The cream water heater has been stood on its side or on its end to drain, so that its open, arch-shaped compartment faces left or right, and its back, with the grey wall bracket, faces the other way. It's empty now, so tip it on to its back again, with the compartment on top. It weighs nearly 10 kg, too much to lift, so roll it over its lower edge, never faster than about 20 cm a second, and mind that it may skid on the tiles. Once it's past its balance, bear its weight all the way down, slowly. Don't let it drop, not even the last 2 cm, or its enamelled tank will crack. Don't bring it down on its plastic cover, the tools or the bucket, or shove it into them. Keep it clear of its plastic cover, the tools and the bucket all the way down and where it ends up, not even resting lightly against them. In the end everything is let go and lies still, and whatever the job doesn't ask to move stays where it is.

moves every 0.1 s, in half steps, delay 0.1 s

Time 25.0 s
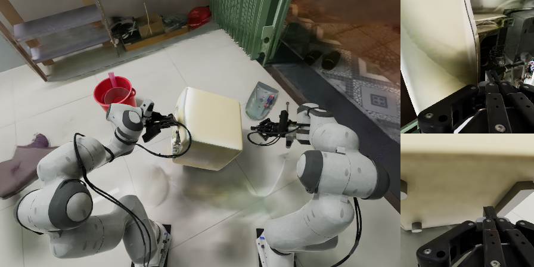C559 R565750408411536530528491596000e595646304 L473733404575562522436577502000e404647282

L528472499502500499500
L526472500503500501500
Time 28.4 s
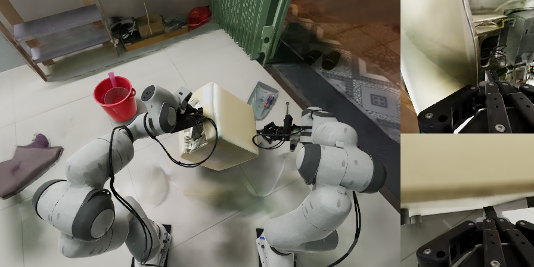C559 R574759408412536530529490595000e598649311 L502720403551583523414551504000e422642282

R521520499 L548484497501500516500
R522520498 L547486498501498516500
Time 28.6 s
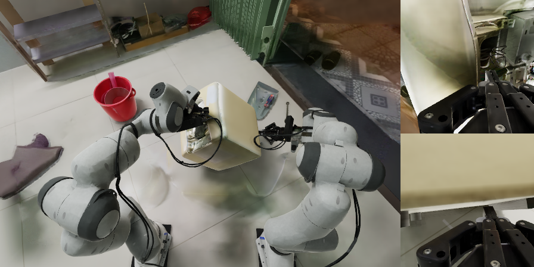C559 R576761408412536530529490595000e598650313 L507719402546586523411546505000e425641283

R525520498 L545488499501498516500
R522520498 L543490501502498518500
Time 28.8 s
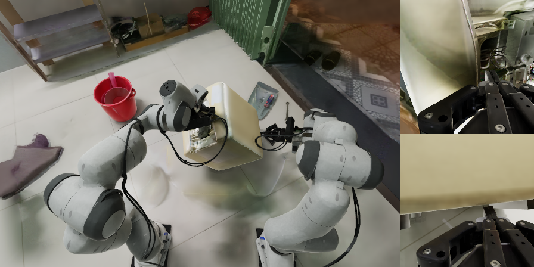C559 R578763407412536530529490595000e599651315 L512718402541588524409541504000e429641284

R521522499 L543492501502500518500
R518518498 L545492499501500516500
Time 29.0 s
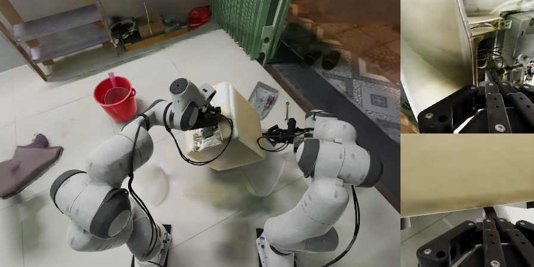C559 R581767407412537531529490595000e600652317 L517717402535591524406535505000e433640286

R513514499 L546494501501498516500
R511512498 L546494501503498515500
